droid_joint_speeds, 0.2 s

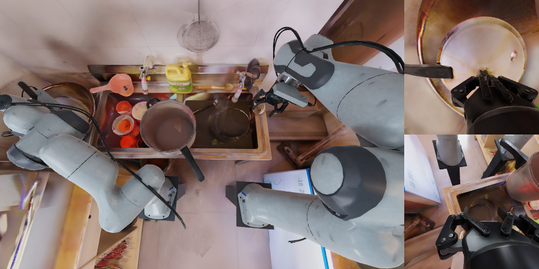R joints -5 2 -1 -123 14 97 2, 415 -243 235, -43 30 -85, 29 94 19, 87. L joints 54 57 11 -74 -20 149 -73, 395 993 46, 19 27 -94, -54 -77 -33, 9. Camera 83 20 911, 28 4 -96, 7 -100 -2

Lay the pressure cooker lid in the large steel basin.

[0.00, 0.00, 0.00, 0.00, 0.00, 0.00, 0.00, 0.00, -0.01, 0.00, 0.01, 0.01, -0.01, 0.00, 0.01, 0.99]
